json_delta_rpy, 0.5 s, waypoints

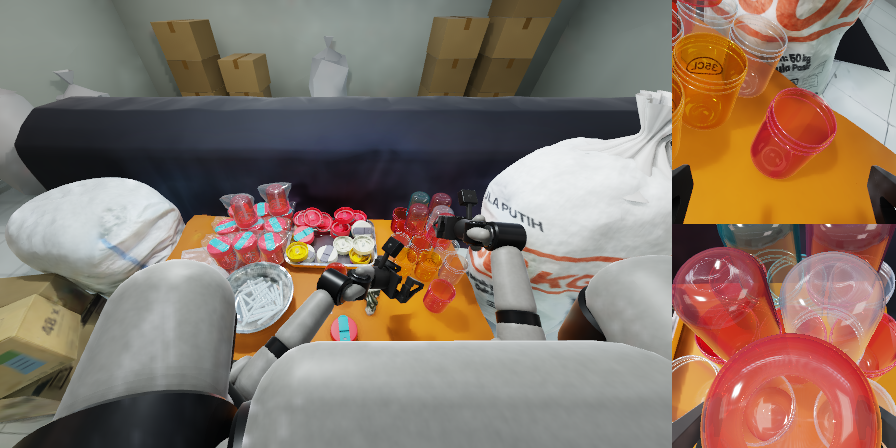R 576 -284 208, 78 8 -62, 1 -99 -12, 69. L 413 -137 168, 26 -88 -40, -84 -40 36, 90. Base. Camera 63 60 721, 72 1 -70, 0 -100 -1

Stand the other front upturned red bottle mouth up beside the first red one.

{"right": {"position": {"x": -32.3, "y": 37.6, "z": 23.0}, "rotation": {"roll": 30.6, "pitch": -15.5, "yaw": 4.5}, "grip": 0.60}, "left": {"position": {"x": 26.6, "y": 18.3, "z": 21.9}, "rotation": {"roll": -23.8, "pitch": 9.9, "yaw": 1.6}}, "base": {"forward": -0.2, "left": 0.0, "turn_left": 0.0}}
